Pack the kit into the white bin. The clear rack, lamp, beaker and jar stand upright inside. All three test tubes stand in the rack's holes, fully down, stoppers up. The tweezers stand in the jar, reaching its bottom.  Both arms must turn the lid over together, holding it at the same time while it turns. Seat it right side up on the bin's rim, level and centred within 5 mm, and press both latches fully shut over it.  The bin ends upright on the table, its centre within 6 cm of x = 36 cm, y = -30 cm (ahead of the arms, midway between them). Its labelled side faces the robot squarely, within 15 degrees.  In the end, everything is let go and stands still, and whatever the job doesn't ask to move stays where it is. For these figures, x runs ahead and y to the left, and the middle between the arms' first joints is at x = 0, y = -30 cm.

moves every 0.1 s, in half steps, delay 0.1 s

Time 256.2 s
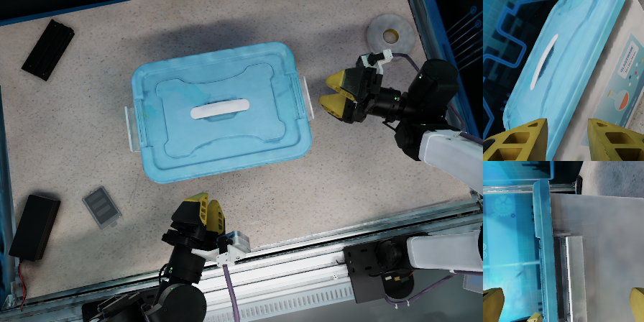C581 R541650309404510525510599497086 L486639255528529592554574460026

L462534476463504460509
L464540474463506460509
L469544473461508459511
L473544472461508459506
L477540473462510458509
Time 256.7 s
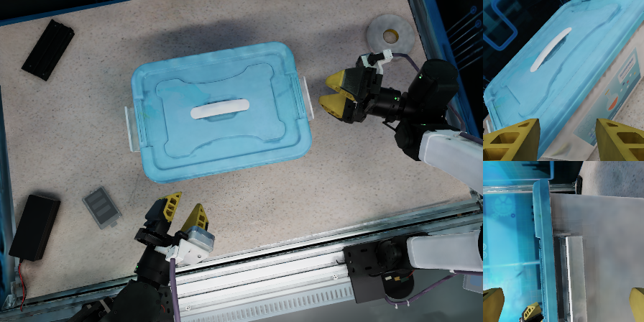C581 R541650309404510525510599497086 L477636254536531588576545453040

L481538474464512458507
L482542476462512458510
L488542477460514455507
L490544480458512455510
L491542482458512455507
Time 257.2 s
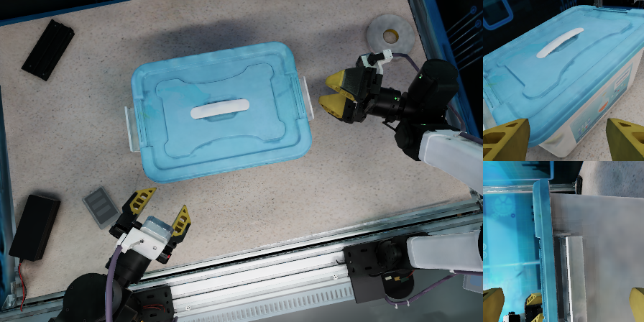C581 R541650309404510525510599497086 L469635255543531585585518450053

L491540486459512453510
L489538492461510453507
L491538496461510453509
L494534501462510454506
L495526505468508455508
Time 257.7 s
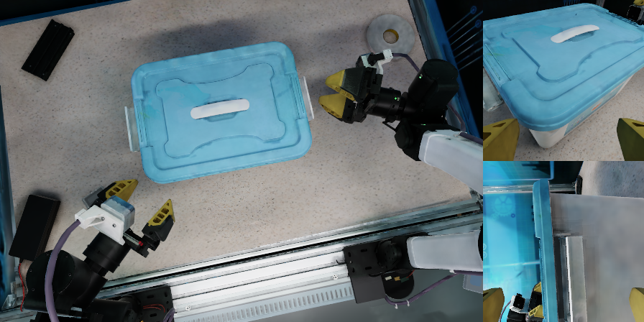C581 R541650309404510525510599497086 L461638258549534580587486453068

L494516509474508456506
L494508511480506459508
L492504511481506462505
L494500511483506462507
L493496513485506464505
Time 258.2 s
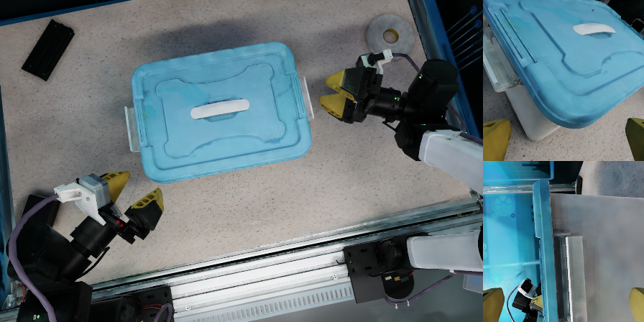C581 R541650309404510525510599497086 L455642263554536576582458461080

L495492515487506465505
L494486517491506465500
L492484521491506465500
L492482521493506466500
L491484523490506467500
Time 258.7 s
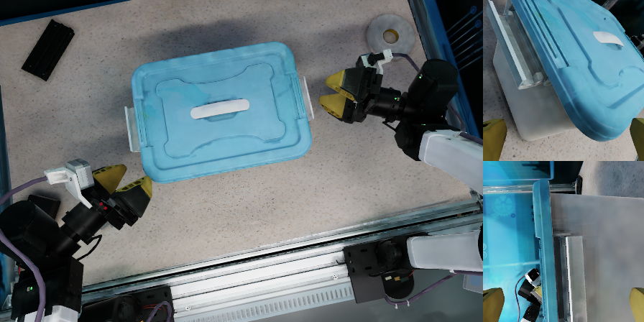C581 R541650309404510525510599497086 L451646268559534573572438470086

L493486523490506467500
L493486525490506467500
L493488525489506465500
L491488525489506465500
L491488525489506465500
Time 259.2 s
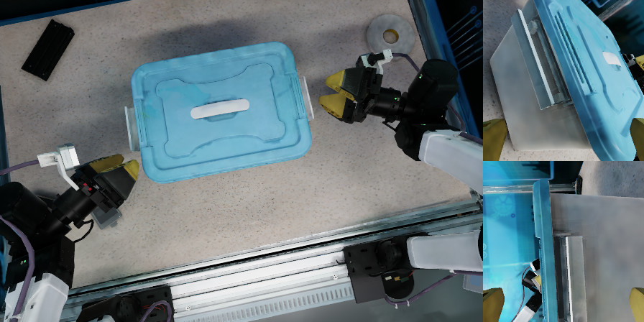C581 R541650309404510525510599497086 L446647274564528571559423477086

L493488525488506467500
L493488525486506467500
L493488525486506467500
L493490525487506465500
L493490525485506464500
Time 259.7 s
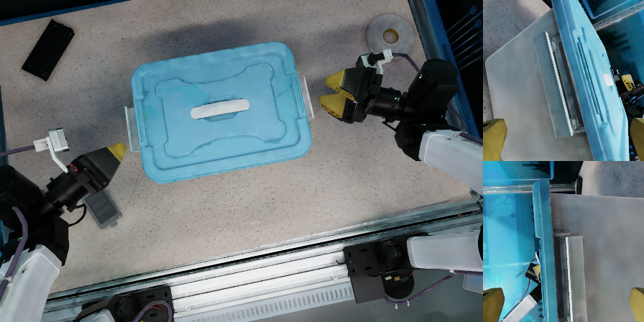C581 R541650309404510525510599497086 L442647282569521569542410486086

L493490525485506464500
L491486525484506466500
L492488521486508469500
L495490515486508471500
L501492506488508477500
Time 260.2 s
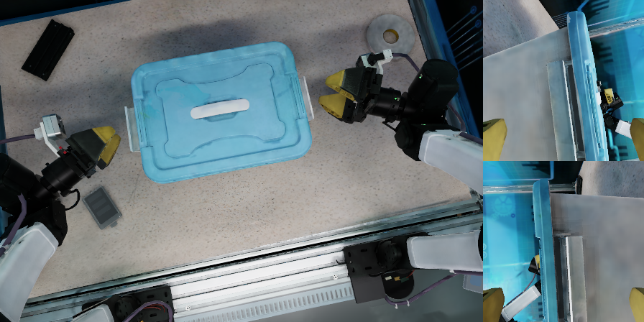C581 R541650309404510525510599497086 L439648288572514568524403495086

L502496502488506481500
L502500502486506481500
L499506506482504480500
L497510505480504480500
L500508502481504482500
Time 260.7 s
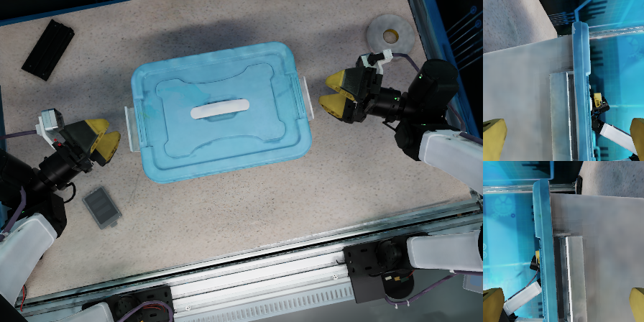C581 R541650309404510525510599497086 L437648290574512567515401501086

L502504498486504487500
L505502495492504490500
L507502493493504493500
L507502493495504493500
L507506493493504494500
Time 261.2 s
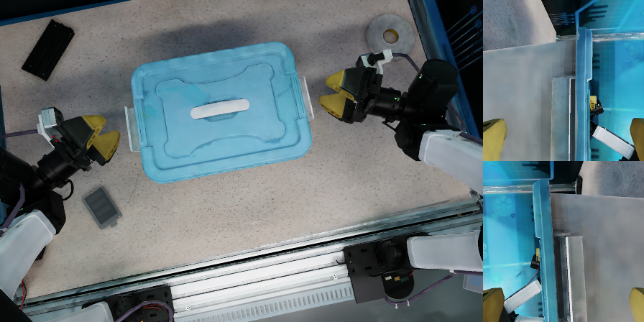C581 R541650309404510525510599497086 L437648291574511566511401505086

L507506493495504495500
L505506495495504497500
L505506495495502497500
L503506496
L502506498
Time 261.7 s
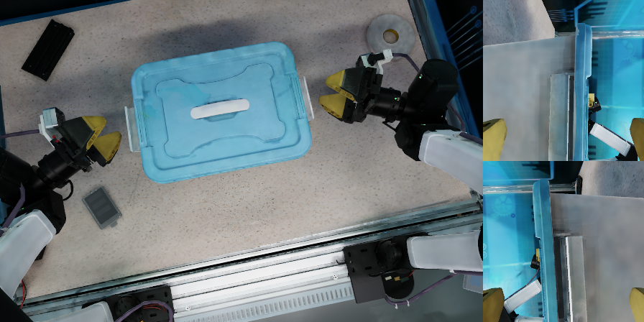C581 R541650309404510525510599497086 L437648290575511565509401506086

L502506498
L502504498
hold
hold
hold
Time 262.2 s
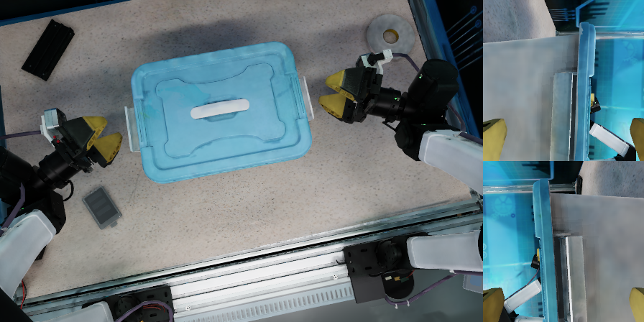C581 R541650309404510525510599497086 L437649290575511565508401508086

hold
R484500499 L514500503
R468500496 L529500506
R458500494 L541500508
R451498492 L547498512
R456498497 L540496514505494503500
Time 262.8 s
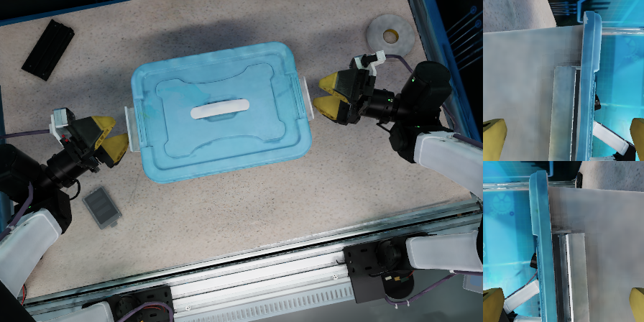C581 R537650308403511523510599496086 L442649290577512562507401509086

R461496502 L533492517507492504500
R467496503502506500500 L525490515507490504500
R471496504 L522490515508490502500
R483494505 L510486512508490502500
R491488506 L502480511508492502500
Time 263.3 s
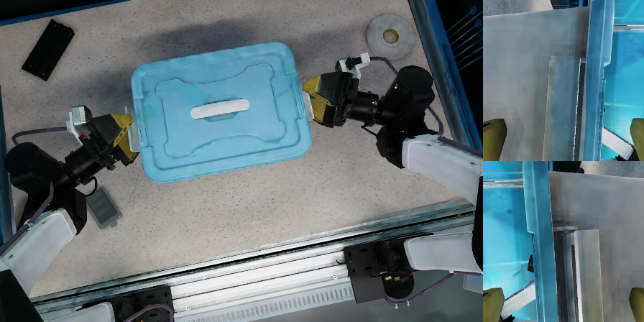C581 R530649307403511523511599497086 L449650291578512562507401510086

R497484505 L498474508507492504500
R497478504 L498470508507492504500
R495476503 L498464508507494504500
R495480503 L499462506507494504500
R499484506 L495462505505494503500
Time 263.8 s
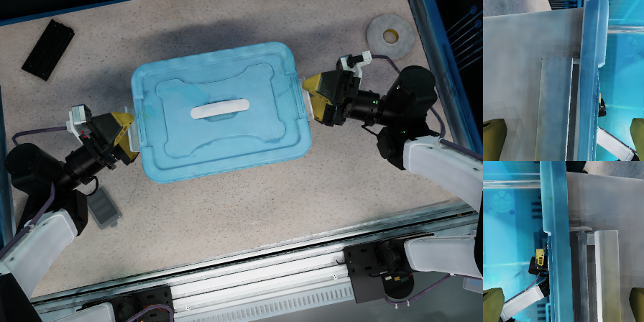C581 R530646306404510525510599499086 L450648291577512563507401510086

R502484509 L491460506507494504500
R506482509 L486462507507494504500
R510480512 L482462509509496504500
R512476513 L480462506509496504500
R513474515 L479460504509496504500
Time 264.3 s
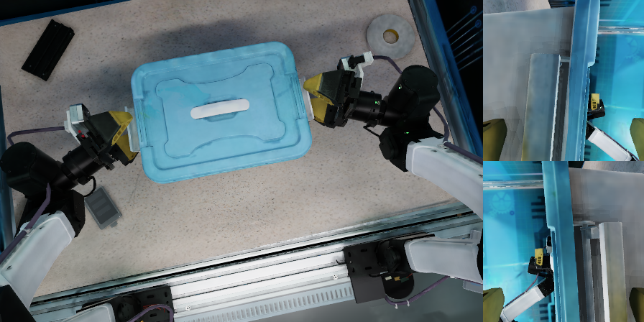C581 R530646306404511525511599496086 L449647291577513563507401512086

R512472513 L484458501511498504500
R508470510 L488456500511500504500
R507468507506496501500 L490458500511500504500
R503468507508496502500 L492458500511500504500
R501468506508496502500 L494458499511500504500
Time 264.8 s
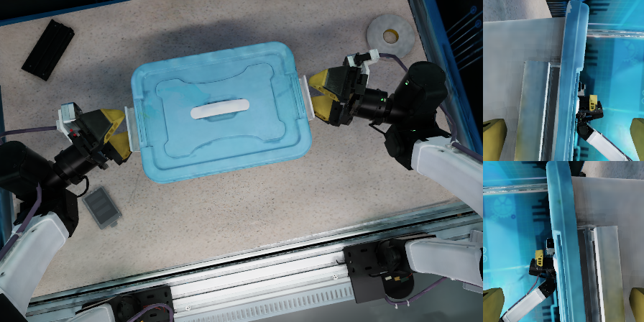C581 R532644307404512526511599493086 L447645291576513564506401512086

R501466506508496502500 L496458499511500504500
R501464504508496502500 L496456499511500504500
R501462504508498502500 L496456499511500504500
R499464504508498502500 L496456499511500504500
R497466505506498501500 L498456500513500505500
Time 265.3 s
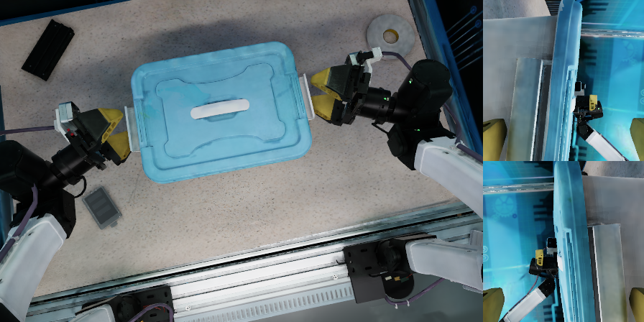C581 R533642306404512526511599494086 L447642291576513564506401513086

R495468505506498501500 L500456500513500505500
R495468505506498501500 L502456500513500505500
R493466505506498501500 L504454501513500505500
R491466506506498501500 L504454503513500505500
R489468506506498501500 L505454503511498504500
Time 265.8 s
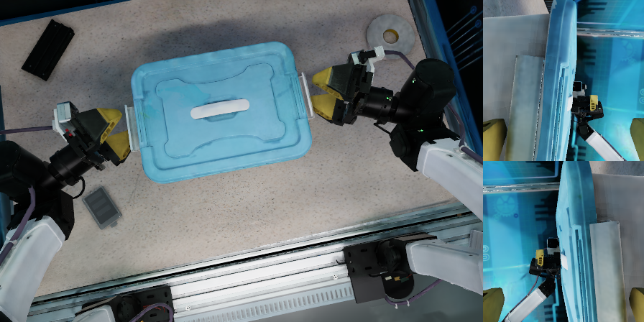C581 R533640306404512526511599494086 L447641291576513564506401513086

R487470505506498501500 L507454504513498505500
R489470506506498501500 L507456504513498505500
R489472506505498503500 L507460506513500505500
R489472506505498503500 L505462505511500504500
R489472506505498503500 L505462505511500504500
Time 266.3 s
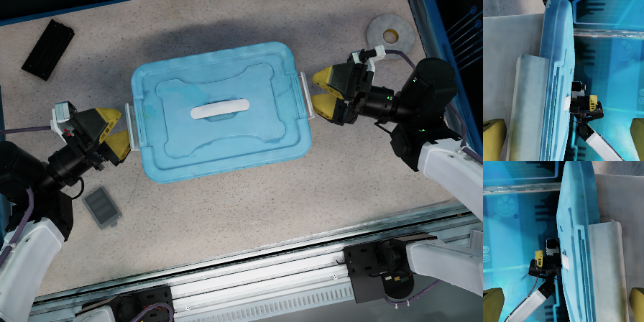C581 R533640306404512526511599493086 L447640290576513564506401512086

R489472506508496502500 L505462505511500504500
R489472506508496502500 L505462505513500505500
R491476504508496502500 L505464505513500505500
R494482501506498501500 L507466504513502505500
R496490497 L508470502512502502500
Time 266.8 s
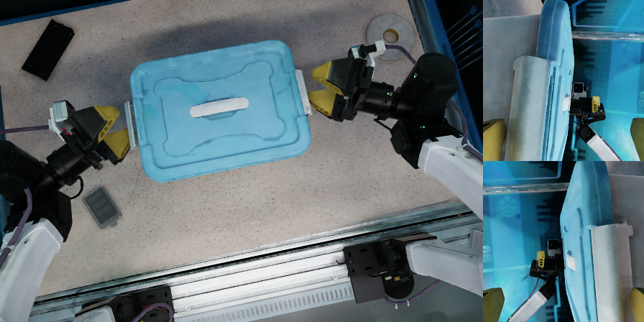C581 R532637307404511526510599495086 L447639291575513565507401512086

L506480499508502502500
R504506499 L500492500
R504508499 L500496500
R504510501
R504510501 L496510497
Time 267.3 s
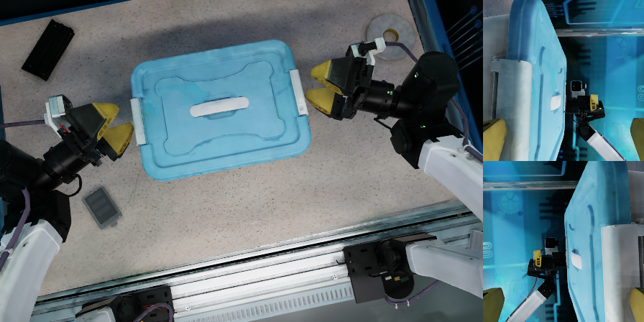C581 R531635307404510525510599498086 L448634291575510565509401506086

R504510501 L494516499494498499500
R502510500 L494518499494498499500
R502510498 L494518499494498499500
R502510498 L496518499494498499500
R502510498 L498516498494498499500
R500510498 L498516498494500499500
R520506500 L479514494494500499500
R538502504 L461510490494500499500
R536502505 L465508491494498499500
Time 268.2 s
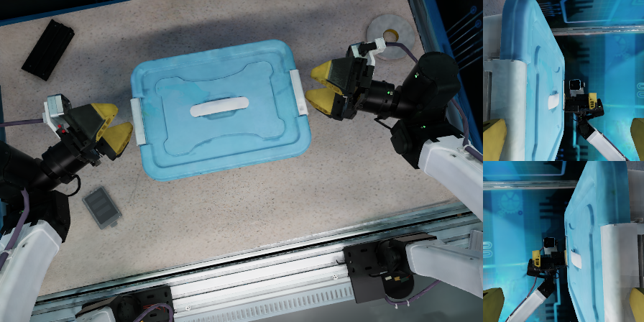C581 R532635307404510525510600498086 L447633291576510565509401505086

R536500503 L467504491
R531496500 L473498492
R535492501 L469494492
R532488502 L468488496
R526482503 L476488497
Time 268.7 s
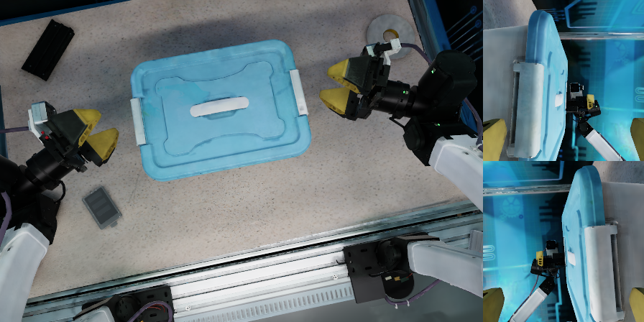C581 R540637308404511526510599494086 L439634289574511566508401507086

R522478504504496499500 L482490496
R520478504504496499500 L482492496
R520480504 L480492498
R520482502 L480490498
R516484501 L486492499
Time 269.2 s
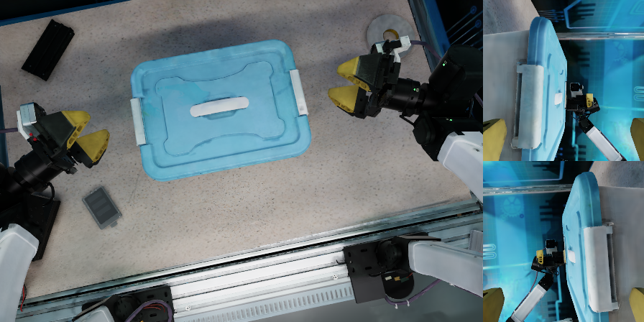C581 R543636308404511526510599495086 L436633288575511566508401507086

R510484502 L492496500
R504484501 L496496501
R504482503 L495496503
R504482503 L495494505
R504482503 L495494505
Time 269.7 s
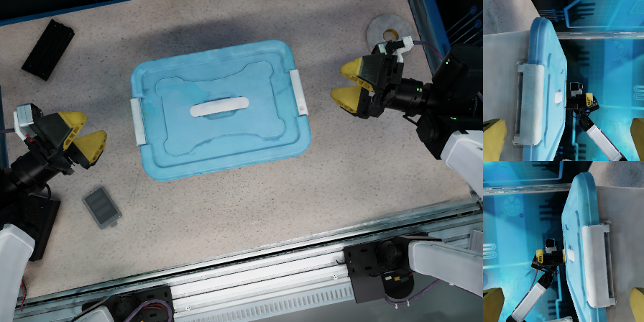C581 R544636308404511525510599495086 L436633287575511565508401507086

R504486503 L495496503
R504492501 L498502502
R502496498 L498506500
L500504502
hold
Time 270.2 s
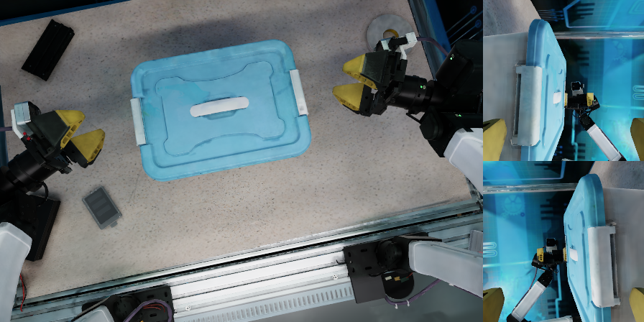C581 R544634308404511525510599496086 L435633288575511565508401507086

hold
hold
hold
hold
hold
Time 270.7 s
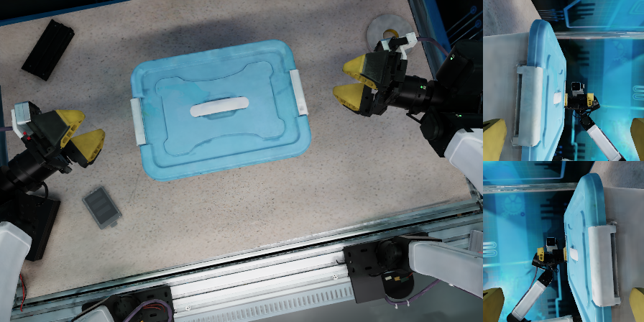C581 R544634308404511525510599496086 L435633288575511565508401507086

hold
hold
hold
hold
hold
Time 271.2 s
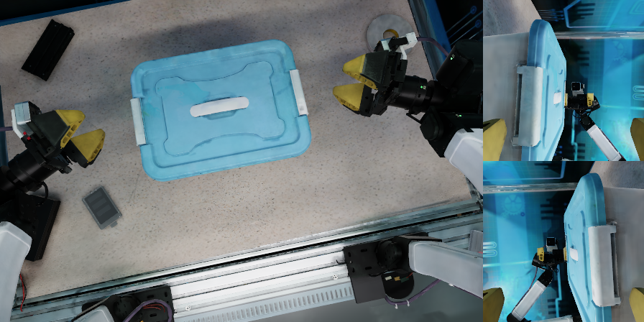C581 R544634308404511525510599496086 L435633288575511565508401507086

hold
hold
hold
hold
hold
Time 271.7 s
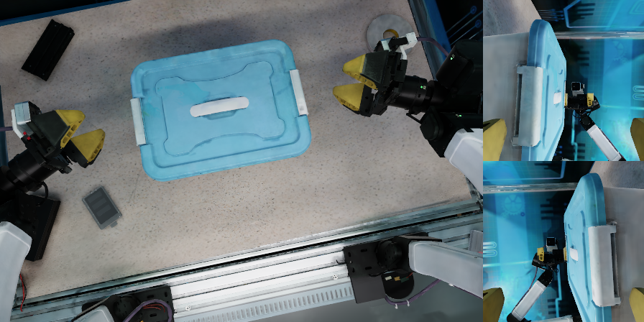C581 R544634308404511525510599496086 L435633288575511565508401507086

done
